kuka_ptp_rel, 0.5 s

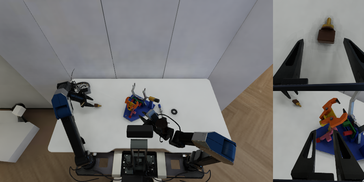R joints 63 87 -33 -38 -18 6, 218 -15 193, 70 66 -26, 69 -73 0, 27. L joints 20 132 -102 68 -40 87, 375 350 49, 11 -63 -77, -92 -36 16, 64. Camera -139 4 951, 57 2 -82, 2 -100 -1

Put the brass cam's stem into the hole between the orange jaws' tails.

R: GRIP(26.9)
L: PTP_REL {A1 -2.30, A2 -3.28, A3 11.55, A4 -12.94, A5 1.65, A6 -5.23}
L: GRIP(46.3)
